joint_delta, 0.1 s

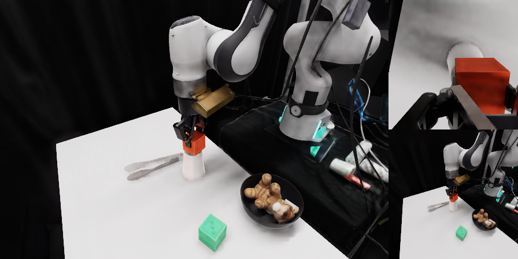R joints 12 3 -23 -146 3 148 58, 439 -78 158, -1 2 -100, 94 33 0, 48. Camera 690 363 556, -41 -71 -57, -86 51 -3

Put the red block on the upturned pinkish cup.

R499514497495486528505460
